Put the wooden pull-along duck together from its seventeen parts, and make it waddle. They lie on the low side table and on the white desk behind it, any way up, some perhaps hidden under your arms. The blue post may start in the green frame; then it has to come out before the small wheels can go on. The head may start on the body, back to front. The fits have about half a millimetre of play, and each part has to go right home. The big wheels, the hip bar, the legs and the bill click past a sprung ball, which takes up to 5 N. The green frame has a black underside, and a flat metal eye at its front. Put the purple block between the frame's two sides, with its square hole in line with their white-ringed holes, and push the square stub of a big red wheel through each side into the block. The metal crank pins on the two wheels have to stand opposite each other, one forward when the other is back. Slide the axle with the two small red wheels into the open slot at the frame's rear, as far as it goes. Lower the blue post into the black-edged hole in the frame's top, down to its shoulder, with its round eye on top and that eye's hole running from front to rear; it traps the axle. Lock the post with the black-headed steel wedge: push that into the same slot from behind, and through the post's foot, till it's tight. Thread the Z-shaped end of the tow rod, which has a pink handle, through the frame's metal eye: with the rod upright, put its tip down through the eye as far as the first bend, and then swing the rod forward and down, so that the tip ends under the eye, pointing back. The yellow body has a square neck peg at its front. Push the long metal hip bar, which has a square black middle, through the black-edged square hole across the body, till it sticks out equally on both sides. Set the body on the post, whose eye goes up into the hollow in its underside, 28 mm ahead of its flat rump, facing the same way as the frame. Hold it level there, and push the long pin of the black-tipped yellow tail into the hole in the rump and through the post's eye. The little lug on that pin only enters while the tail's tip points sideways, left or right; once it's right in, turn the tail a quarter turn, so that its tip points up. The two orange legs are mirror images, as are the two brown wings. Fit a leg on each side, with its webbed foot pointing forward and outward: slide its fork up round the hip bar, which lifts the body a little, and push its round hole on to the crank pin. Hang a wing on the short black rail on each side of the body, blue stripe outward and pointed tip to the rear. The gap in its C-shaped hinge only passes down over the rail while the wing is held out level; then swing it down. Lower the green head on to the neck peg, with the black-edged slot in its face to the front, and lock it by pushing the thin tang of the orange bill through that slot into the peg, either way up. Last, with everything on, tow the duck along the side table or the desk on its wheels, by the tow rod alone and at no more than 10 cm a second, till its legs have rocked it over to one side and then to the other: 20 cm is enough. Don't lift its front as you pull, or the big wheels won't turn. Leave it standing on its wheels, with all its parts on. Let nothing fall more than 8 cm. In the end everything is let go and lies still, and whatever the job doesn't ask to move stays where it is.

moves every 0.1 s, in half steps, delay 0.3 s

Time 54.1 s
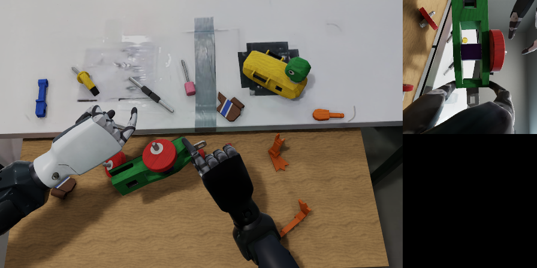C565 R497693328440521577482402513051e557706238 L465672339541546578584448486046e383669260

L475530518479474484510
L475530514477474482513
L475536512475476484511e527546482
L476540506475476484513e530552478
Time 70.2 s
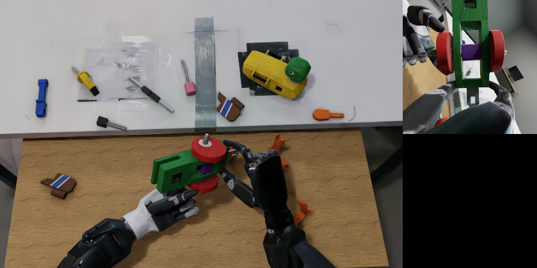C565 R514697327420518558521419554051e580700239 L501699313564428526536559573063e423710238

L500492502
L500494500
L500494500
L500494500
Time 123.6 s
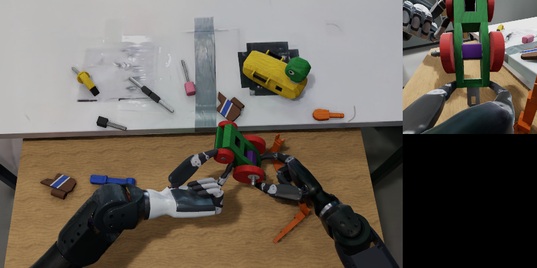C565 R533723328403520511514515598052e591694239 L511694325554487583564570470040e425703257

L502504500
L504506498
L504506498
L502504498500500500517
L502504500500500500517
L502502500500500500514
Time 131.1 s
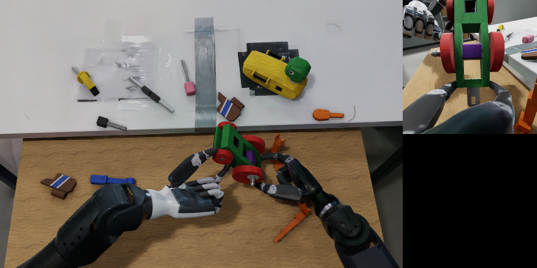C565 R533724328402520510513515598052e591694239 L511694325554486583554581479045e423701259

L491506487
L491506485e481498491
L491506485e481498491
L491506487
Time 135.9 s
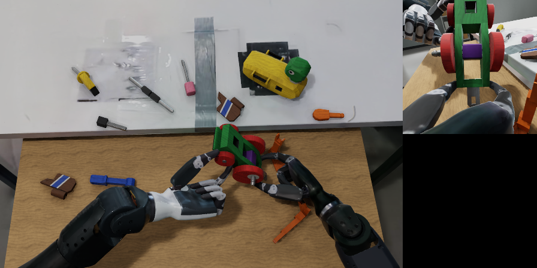C565 R534724328403520511514515598052e591694238 L512697325554486583555581479045e423701259

L493502492
L487504485
L485504483
L485506489
L487504491
L489502491
L487502489
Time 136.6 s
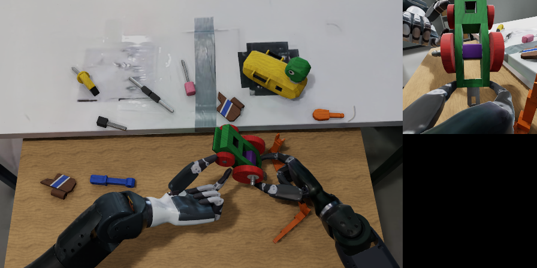C565 R534724328403520511514515598052e591694238 L511698322554485583555581478045e421702257

L487504489
L489504491
L492502495
L496500498
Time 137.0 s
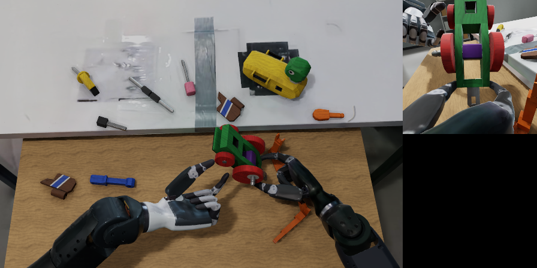C565 R534724328403520511514515598052e591694238 L509698320554485583555581478045e420702255

L496502502
L496502502
L496500502
hold
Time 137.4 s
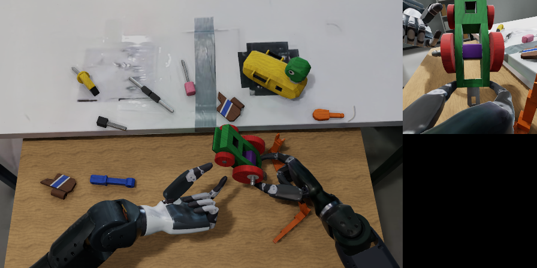C565 R534724328403520511514515598052e591694238 L509698319554485583555581478045e419702254

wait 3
L511502509
L519504519
L524502522
L526490524
L522488520
L517490517
L513492507
L510494501
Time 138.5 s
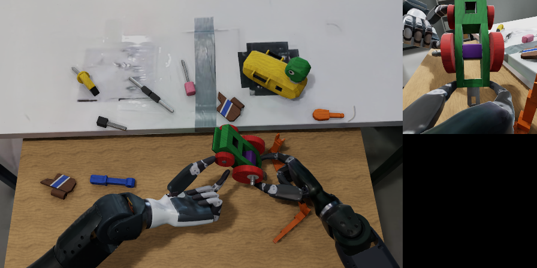C565 R534724328403520511514515598052e591694238 L511699323553486584555581478045e422702257

L508494499500502498460
L506494500500502498460
L506494500502502500467
L506494500502502500467
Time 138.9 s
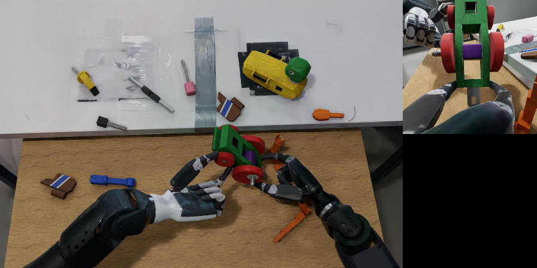C565 R534724328403520511514515598052e591694238 L512699325553486584555581479042e423701258

L504496500500502498467
L504500498
L506504496
L504504498
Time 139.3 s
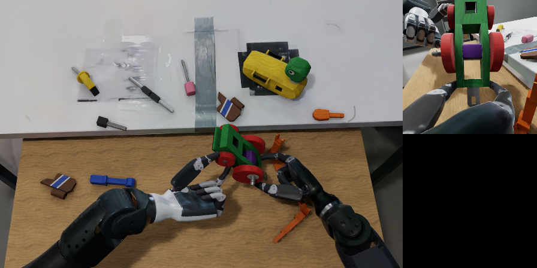C565 R534724328403520511514515598052e591694238 L512699325553486584554581479038e423701259

L504506498
L504506496
L506506496
L506506496500500502514
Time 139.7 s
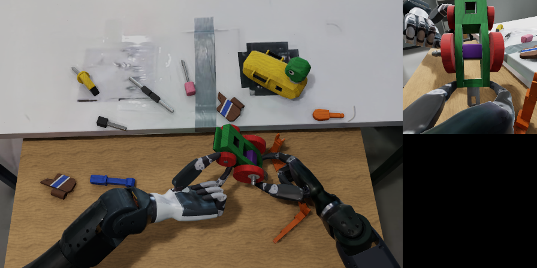C565 R534724328403520511514515598052e591694238 L512699325554486583555581478038e424701259

L504504496500500500510
L502504496500500500508
hold
hold
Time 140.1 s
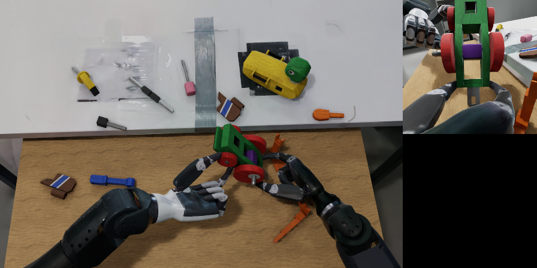C565 R534724328403520511514515598052e591694238 L513700325554486583555581478038e424702259

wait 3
L493502490
L487504483
L484504479
L489504485
R506500506 L491504485
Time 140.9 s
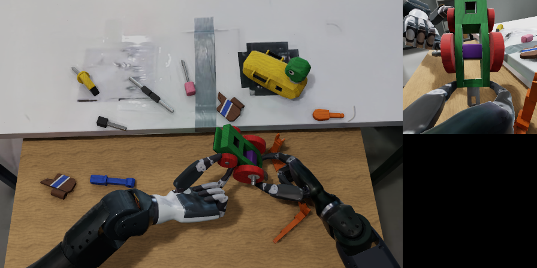C565 R534724328403520510514515598052e591694238 L513700324553486584555581479039e424702258

R509500507 L493506483
R508500505 L490506479
R504500502 L488508481
L487508489
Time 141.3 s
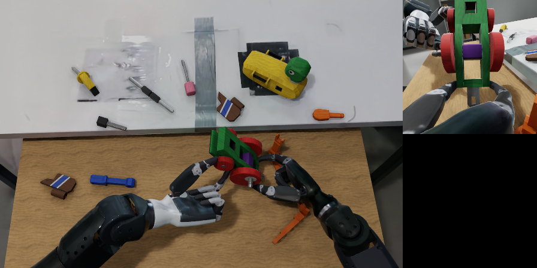C565 R532723327402520509512515598052e591694238 L511700322553485584556581480039e422703256

R498500496 L490508495
L492506499
L494504500
L494506502
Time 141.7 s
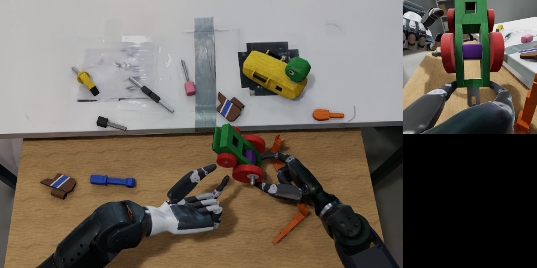C565 R534724328403520511514515598052e591694239 L510700319553485583556580479039e421703254

L494506502
L494504502
L496502500
hold
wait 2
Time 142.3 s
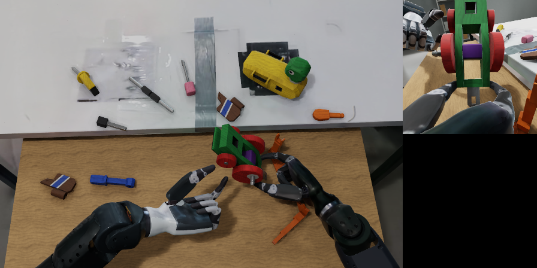C565 R534723328403520511514515598052e591694238 L510700319554485583555581479039e420703254

L500500504501500514500
L502498506504502528500
L505486510506504532500
L507478512508506531500
L507480512508506527505e491454565
L507480513508504523505e491452563
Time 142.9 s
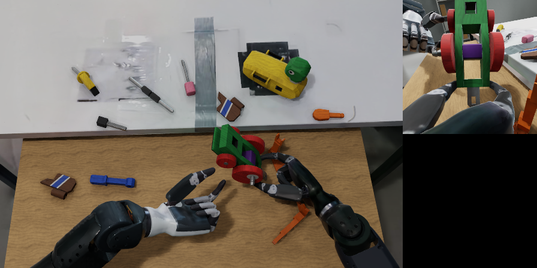C565 R533724328403520511514515598052e591694238 L509703319556493583544587477039e419701256

L512484521508504519500
L522486528507504515500
L524486526505502508500
L522488522e511472537
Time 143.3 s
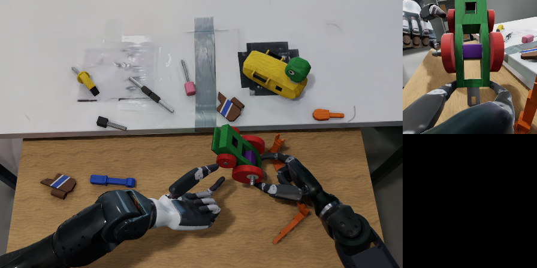C565 R533724328403520511514515598052e591694238 L510701320559501581527594479040e419695266

L515490513e502478526
L507490510
R496500498 L501494508502498500460
R496498500 L501494508502498498460
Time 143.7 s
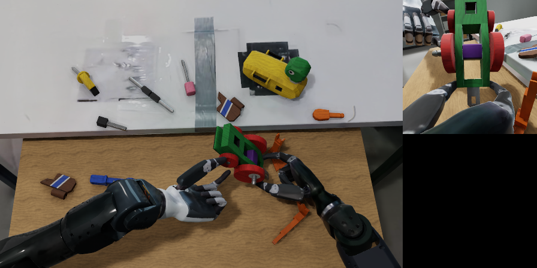C565 R535724328403520512515515598052e591694238 L514700323560503580522596480040e421691272

R496498500 L500494506502500500481
L500496504
L500496502
hold
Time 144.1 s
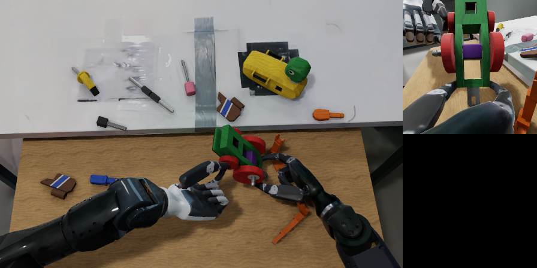C565 R534724328403520511514515598052e591694238 L514700324560503580521596480000e421690274

L500500500
L502504500
L502506500
L502508500
L502506500e498494506
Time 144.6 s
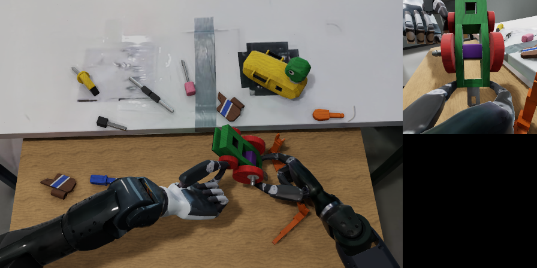C565 R534724328403520511514515598052e591694238 L514700324560503580521596481000e421689274

L502506500e496494506
L500504500498498500540
L498502500498498500540
L500500500500498500531
